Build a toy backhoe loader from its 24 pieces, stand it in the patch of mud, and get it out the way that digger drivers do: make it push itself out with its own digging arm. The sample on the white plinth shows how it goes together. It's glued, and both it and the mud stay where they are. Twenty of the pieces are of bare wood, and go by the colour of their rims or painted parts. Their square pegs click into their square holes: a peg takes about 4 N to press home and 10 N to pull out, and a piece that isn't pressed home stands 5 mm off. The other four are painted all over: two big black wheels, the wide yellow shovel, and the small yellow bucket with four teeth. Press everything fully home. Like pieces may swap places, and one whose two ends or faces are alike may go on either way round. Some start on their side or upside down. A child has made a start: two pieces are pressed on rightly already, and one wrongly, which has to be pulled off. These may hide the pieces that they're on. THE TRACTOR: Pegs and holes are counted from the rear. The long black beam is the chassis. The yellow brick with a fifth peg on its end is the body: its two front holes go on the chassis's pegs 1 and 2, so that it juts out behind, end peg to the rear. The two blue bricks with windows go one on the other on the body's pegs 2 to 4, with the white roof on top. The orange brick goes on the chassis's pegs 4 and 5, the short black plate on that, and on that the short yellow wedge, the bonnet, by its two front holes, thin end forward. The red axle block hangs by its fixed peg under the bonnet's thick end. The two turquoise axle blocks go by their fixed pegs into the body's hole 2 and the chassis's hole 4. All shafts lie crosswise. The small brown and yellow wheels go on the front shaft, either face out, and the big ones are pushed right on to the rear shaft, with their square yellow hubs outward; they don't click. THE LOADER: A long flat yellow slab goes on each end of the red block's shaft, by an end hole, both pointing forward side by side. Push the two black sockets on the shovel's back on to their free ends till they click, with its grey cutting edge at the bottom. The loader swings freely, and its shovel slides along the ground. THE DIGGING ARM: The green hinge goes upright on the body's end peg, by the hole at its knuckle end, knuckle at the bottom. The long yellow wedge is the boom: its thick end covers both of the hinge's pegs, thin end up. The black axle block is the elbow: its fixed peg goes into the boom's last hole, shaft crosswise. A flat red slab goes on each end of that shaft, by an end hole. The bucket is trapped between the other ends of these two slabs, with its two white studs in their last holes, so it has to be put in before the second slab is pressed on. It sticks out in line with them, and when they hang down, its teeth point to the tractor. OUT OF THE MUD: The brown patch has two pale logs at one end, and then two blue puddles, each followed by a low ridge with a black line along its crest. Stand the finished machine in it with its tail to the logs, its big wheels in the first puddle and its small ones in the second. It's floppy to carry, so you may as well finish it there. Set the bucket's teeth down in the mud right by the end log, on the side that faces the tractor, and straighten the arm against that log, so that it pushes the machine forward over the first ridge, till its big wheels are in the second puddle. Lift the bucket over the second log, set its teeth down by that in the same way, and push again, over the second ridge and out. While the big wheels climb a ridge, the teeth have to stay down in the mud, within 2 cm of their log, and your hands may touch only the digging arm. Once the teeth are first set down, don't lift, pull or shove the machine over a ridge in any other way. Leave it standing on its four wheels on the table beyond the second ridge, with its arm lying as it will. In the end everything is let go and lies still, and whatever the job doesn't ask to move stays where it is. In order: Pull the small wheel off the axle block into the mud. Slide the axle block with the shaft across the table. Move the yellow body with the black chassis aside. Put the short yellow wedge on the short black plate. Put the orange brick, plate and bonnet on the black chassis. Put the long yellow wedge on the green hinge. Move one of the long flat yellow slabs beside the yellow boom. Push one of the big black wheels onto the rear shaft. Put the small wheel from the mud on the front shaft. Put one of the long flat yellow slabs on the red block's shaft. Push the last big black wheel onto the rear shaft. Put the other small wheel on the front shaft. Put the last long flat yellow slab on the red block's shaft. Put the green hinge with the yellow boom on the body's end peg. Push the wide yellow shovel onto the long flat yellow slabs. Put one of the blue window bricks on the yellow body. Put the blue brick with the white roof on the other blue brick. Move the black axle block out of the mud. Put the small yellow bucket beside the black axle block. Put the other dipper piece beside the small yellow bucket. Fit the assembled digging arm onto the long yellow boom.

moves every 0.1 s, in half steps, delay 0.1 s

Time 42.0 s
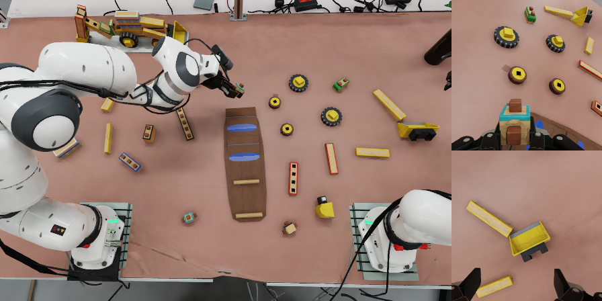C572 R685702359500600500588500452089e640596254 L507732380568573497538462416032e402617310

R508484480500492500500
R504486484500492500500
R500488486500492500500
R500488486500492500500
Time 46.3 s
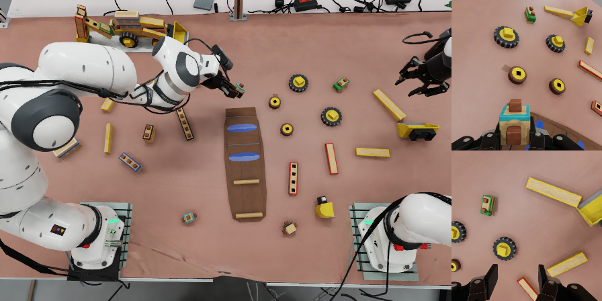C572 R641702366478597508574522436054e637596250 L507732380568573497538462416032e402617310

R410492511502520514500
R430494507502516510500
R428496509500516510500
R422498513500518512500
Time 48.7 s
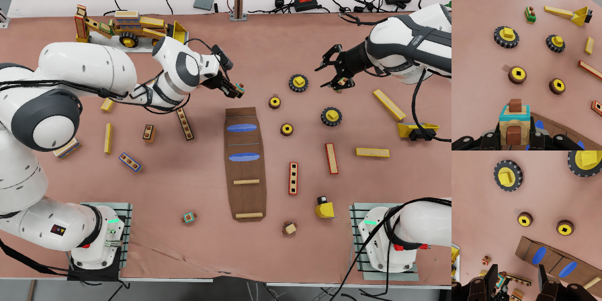C572 R573703378445583509531530410054e633596267 L507732380568573497538462416032e402617310

R404500529484518514500
R424498525488514510500
R420500527488514510500
R416500527486516512500
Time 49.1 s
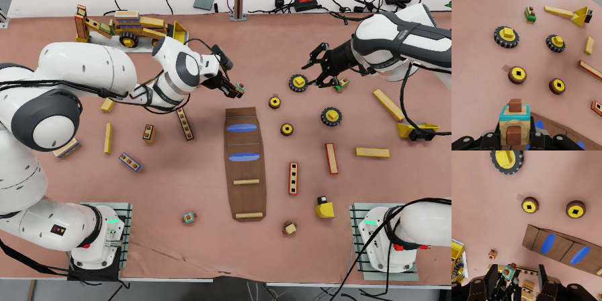C572 R563703379440580507524526407054e632597272 L507732380568573497538462416032e402617310

R404500529482518514500
R424500525486514510500
R420502527484516510500
R416502527482518512500
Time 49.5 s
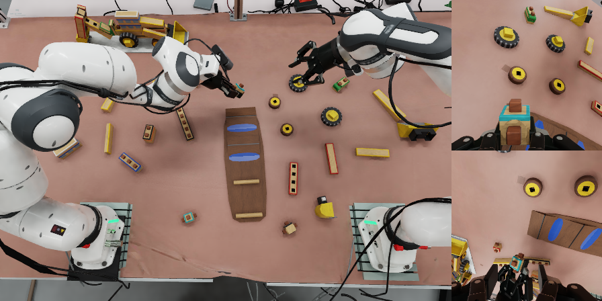C572 R551703382435576505516520403054e630598279 L507732380568573497538462416032e402617310

R404500529480518514500
R424500525484514510500
R420504525484514508500
R414504527482516510500
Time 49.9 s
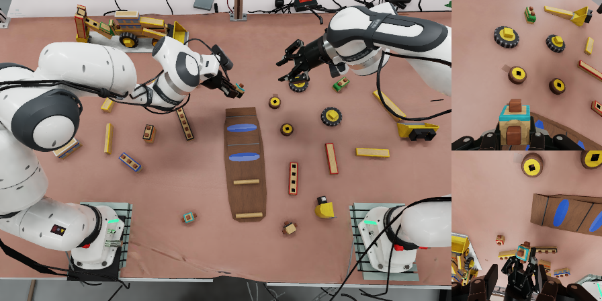C572 R540703384431572503508513401054e627601286 L507732380568573497538462416032e402617310

R414502525482516510500
R414506525482514510500
R418512525484514508500
R432516521488510506500
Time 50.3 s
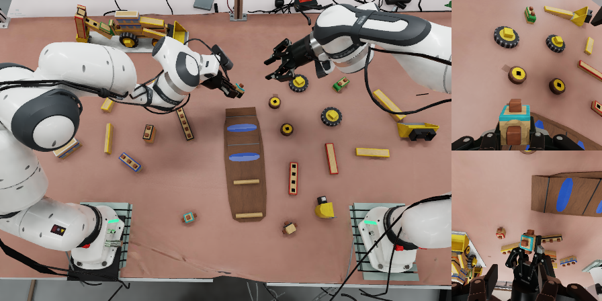C572 R529703386427569501502504400054e625604292 L507732380568573497538462416032e402617310

R444520517492508502500
R458518514496506500500
R468512510498506500500
R478506508 L500498502504502500490
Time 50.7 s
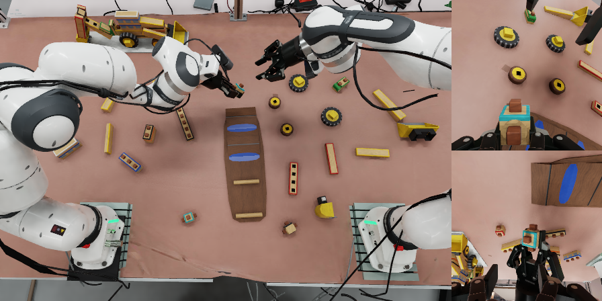C572 R522706388426567501500501400054e623606297 L507732380568573497538462416032e402617310

R484502506 L500494504506506500490
R488498506 L500490510514514500490
R488498506 L500484514520520500490
R488500504 L500478520528528500490
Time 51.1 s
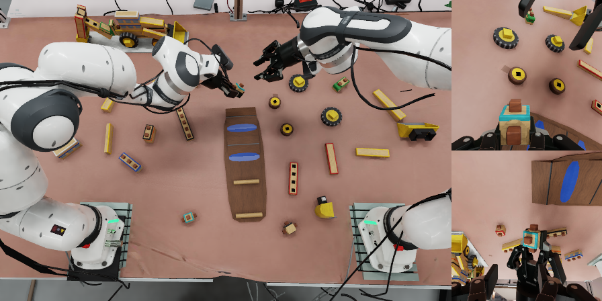C572 R521707388426567501499501400054e622607298 L507731380568573497536464414032e402617309

R490500504 L500474526532532500490
R494502502 L500472528534536500490
R498502502 L498474528534536500490
R502502504 L498482520526528500490
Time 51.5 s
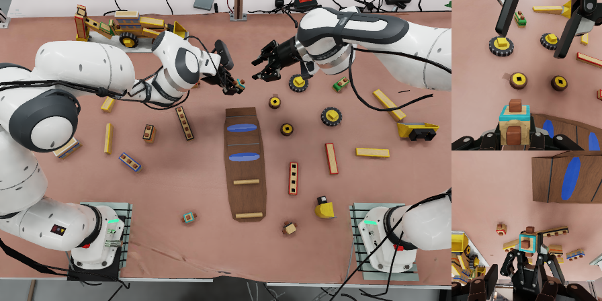C572 R519707388426567502498500400054e621607298 L508727383567574499523478405032e401616309

R504502502 L498484516522526500490
L500486514520526500490
L500484514520524500490
L500484514518524500490
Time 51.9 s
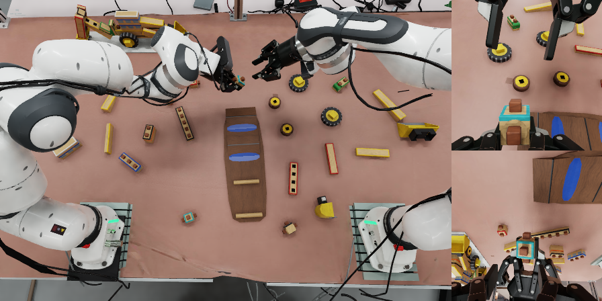C572 R520707389426567502497500400054e621607298 L507725386567574500513489401032e401616309

L500484514518522500490
L500486512516520500490
L500488510512518500490
L500492506510514500490
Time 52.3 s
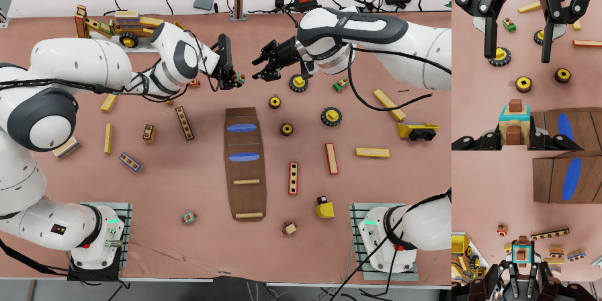C572 R520707389426567502497500400054e621607298 L507723388567575501505496400032e401616309

L500492506508512500490
L500496504506510500490
L500496502504508500490
L500496502504508498490
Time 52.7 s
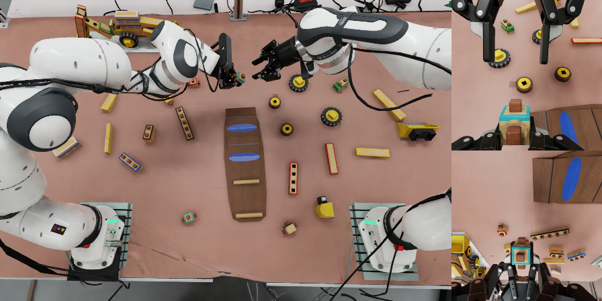C572 R519707389426567502497500400054e621607298 L507723388566575501502499400032e401616309

L500496502504508498490
L500498502502506498490
hold
hold
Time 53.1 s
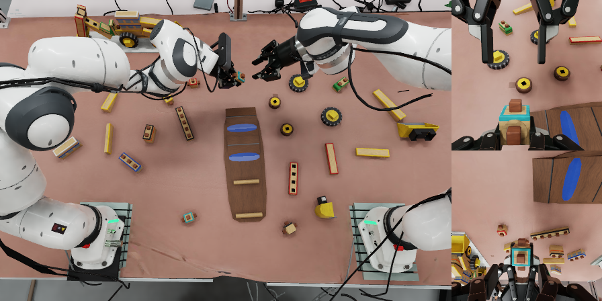C572 R519707389426567502497500400054e621607298 L507722388567574500499500400032e400616309

hold
L504502500
L504504502
L502504502
L502504504
L502504504
R494504498 L502504504
R490508500 L502504504
R476520500500500498500 L502504504
R464530502 L502504502
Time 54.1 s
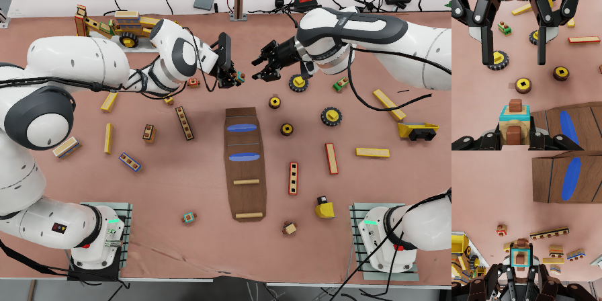C572 R519707389426567502498500400054e621607298 L507722388567574499499500400032e400616309

R458538506 L500502502
R456540512
R460536516
R466530518
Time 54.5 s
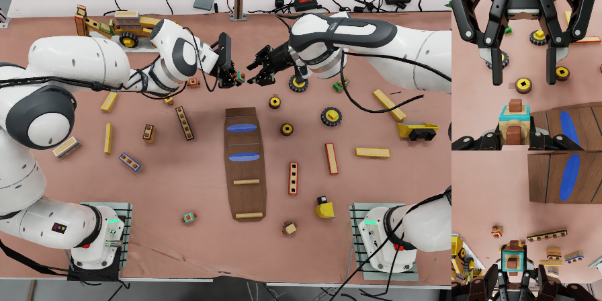C572 R515711387427568500499500400054e619609300 L507722388567574499499500400032e400616310

R472524520
R474520520
R478516518
R480514516
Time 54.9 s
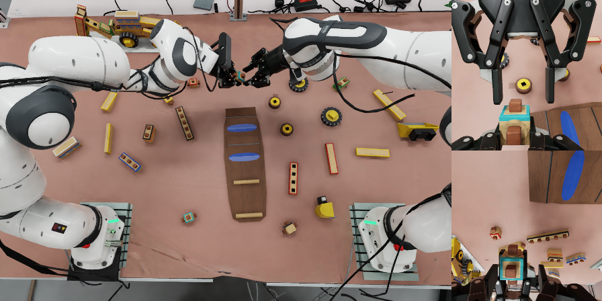C572 R512714387427568500499499400054e617611303 L507722389567574499499500400032e400616310

R480514516
R482514516
R482512516
R486510516
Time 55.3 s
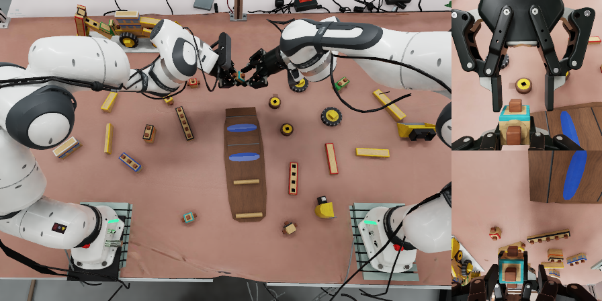C572 R510716387427568500499499400054e616612304 L507722389567574499499500400032e400616310

R488508514
R490506514
R490506514
R490506512
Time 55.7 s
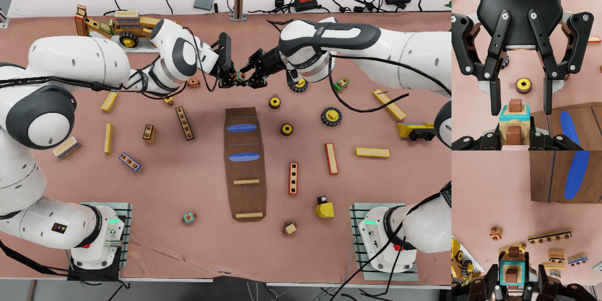C572 R509716388427568501498500400054e616613304 L507722389567574499499500400032e400616310

R494506508
R496504504
hold
hold
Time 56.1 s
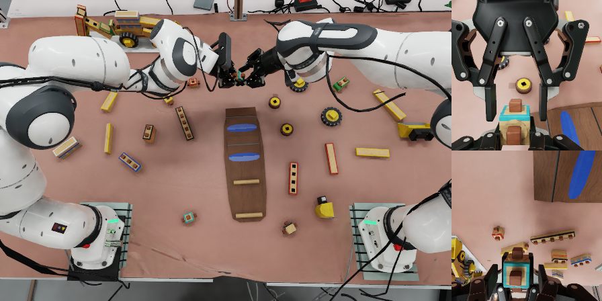C572 R508717389427568502498500400054e615614305 L507722389567574499499500400032e400616310

hold
hold
hold
hold
hold
hold
R504498498
R504498498
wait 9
R502502498
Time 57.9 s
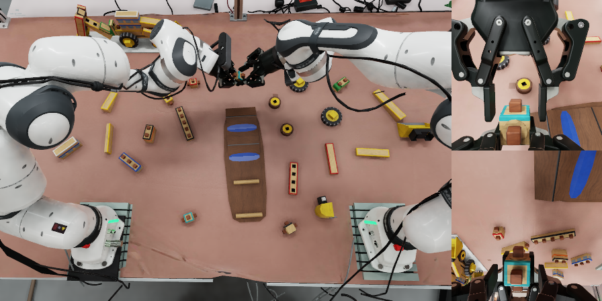C572 R508717389427568502497500400054e615614305 L507722389567574499499500400032e400616310

R502502496
R504502496
R506502496
R504500498500500498460
R504500500500500498460
R502498500500500500460
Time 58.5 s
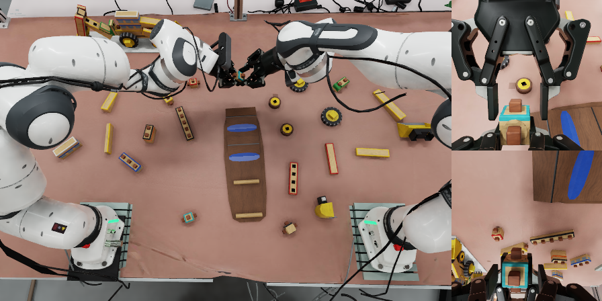C572 R508717389427568502498500400045e615614305 L507722389567574499499500400032e400616310

R500500500500500500464
R498500498498498500469
R498500498498498500469
R498500498498498500469
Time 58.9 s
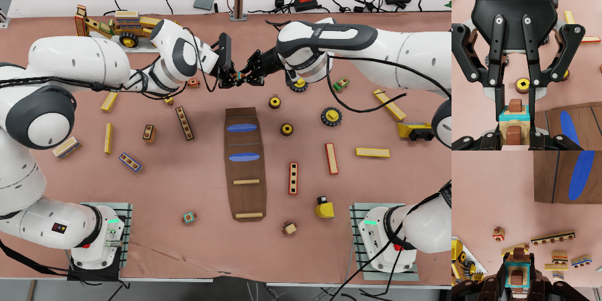C572 R509717389427569502497500400031e615614305 L508722388567574499499500400032e400616310

hold
hold
hold
hold
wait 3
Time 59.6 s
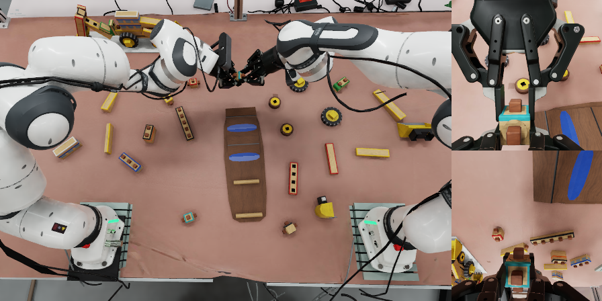C572 R509717389427569502498500400031e616614305 L508722388567574499499500400032e400616310

hold
L498500502500500500514
L496498502500500500512
L496498502500500500512
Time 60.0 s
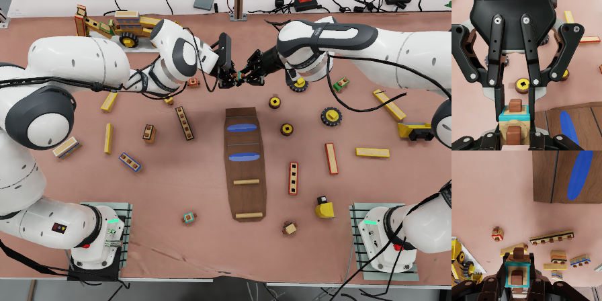C572 R509717389427569501498500400031e615614305 L508722388567574499499500400032e400616310

L496498502500500500508
R500502506 L494488498
R500502504 L488482498
R500502504 L472462498
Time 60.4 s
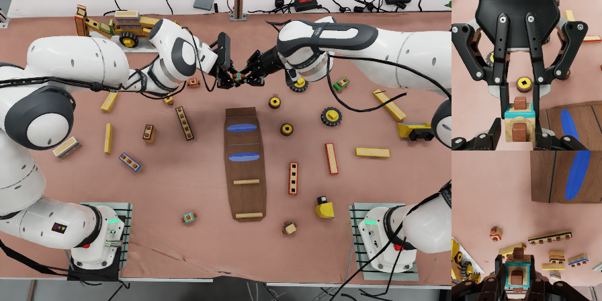C572 R509717388427569500499499400031e615614305 L506722389567574500499501400044e399615309

R500502504 L458446498
L450436496
L448434493
L464452492
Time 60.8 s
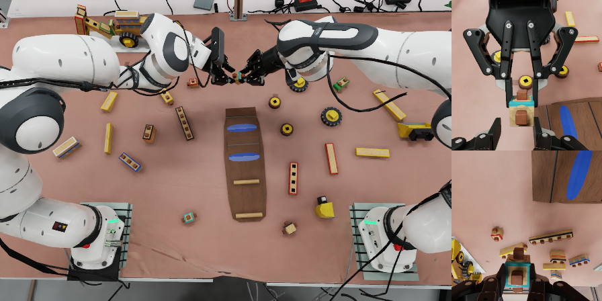C572 R509717389427569501498499400031e615614305 L502717390567575500499501400044e397613307

L484472486
L502492480
R500498504 L512502478494504498500
R500498506 L516504482494504498500
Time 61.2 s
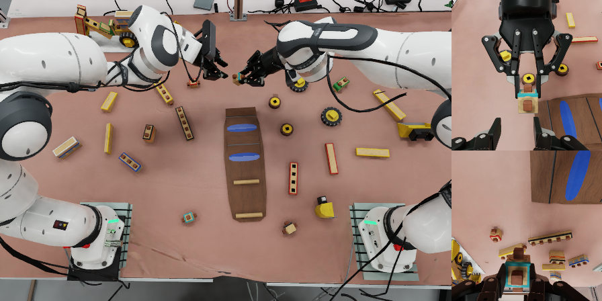C572 R509717388428569500499499400031e615614305 L495711391566575502500503400044e394609302

R498498504 L516500484494504498500
L516498488
L514498494
L512496498
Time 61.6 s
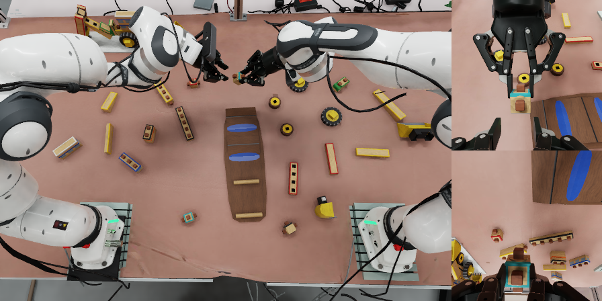C572 R509717389428569501498499400031e615614305 L496711389566575499498501400044e394609302

L510496502
L508496504
L506498506
L504500504
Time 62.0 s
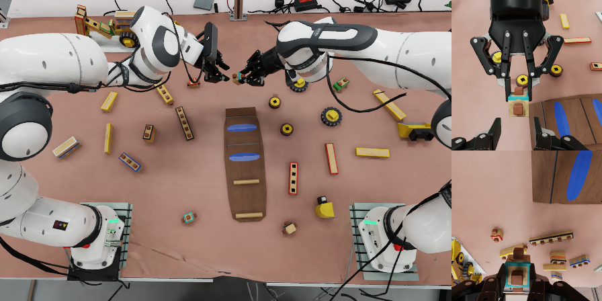C572 R509717388428569501498500400031e615614305 L497711388566575499498500400044e394609302

L504502504
L502504502
L502504502
L502504502
L502504502
L502504502
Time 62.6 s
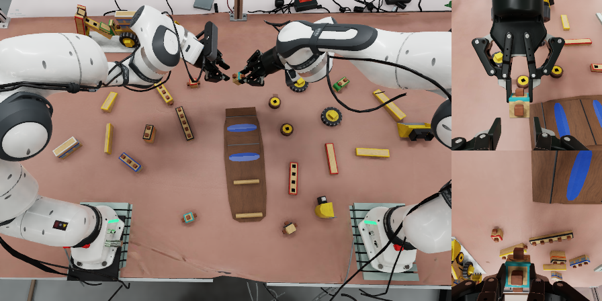C572 R509717388428569501498500400031e615614305 L497711388567575499498500400044e394609302

L502502502
hold
hold
hold
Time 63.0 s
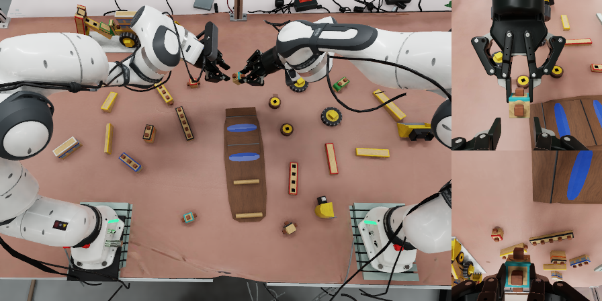C572 R509717389428569501498500400031e615614305 L497711388567574499498500400044e394609303

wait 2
R498504484502496500490
R496510468504492498490
R495520442508486494490
R497530418510480490490
R501528424508484490490
R503526416510480488490
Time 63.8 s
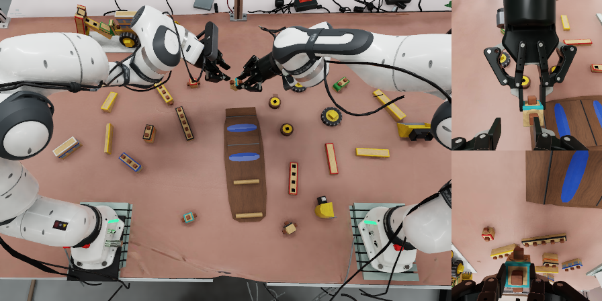C572 R506719384428569499504502400031e615614305 L497711389567574499498500400044e394609303

R507522410512478486490
R509522402514474484490
R513516416512480486490
R513516414512476484490
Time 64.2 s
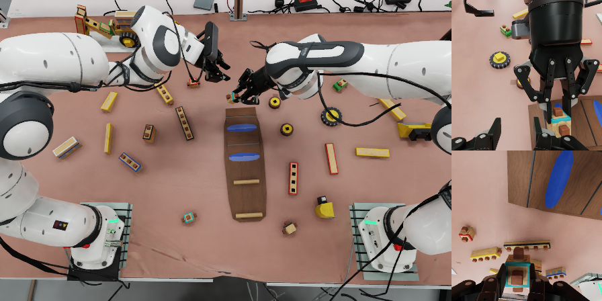C572 R503725371431572494515506401031e613613303 L497711389567574499498500400044e394609303

R511518412514474482490
R509524404516470480490
R511516426514478484490
R509516422514476484490
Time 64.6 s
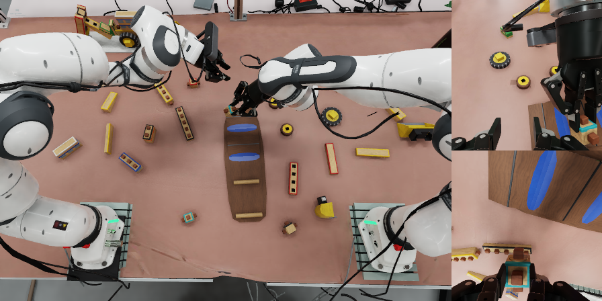C572 R500728360436576490527510404031e611612300 L497711389567574499499500400044e394609303

R509518420516472482490
R509520416516470482490
R505522410518468480490
R503524406518466480490
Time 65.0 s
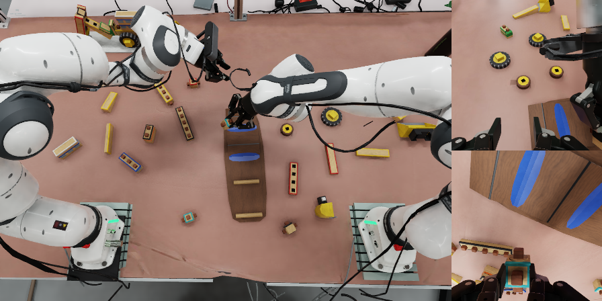C572 R497732349443581486541514410031e608612298 L497711389567574499499500400044e394609303

R503520416516470480490
R503520418516470480490
R503524420518470478490
R507522432516474480490
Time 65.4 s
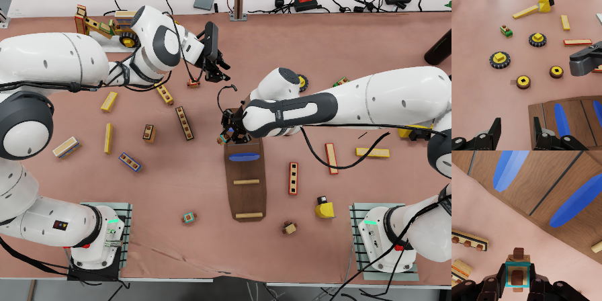C572 R494735337450585483556517419031e605612295 L497711389567574499499500400044e394609303

R503524428516472480490
R499526426518468480490
R503524440516474482490
R499528436516470480490
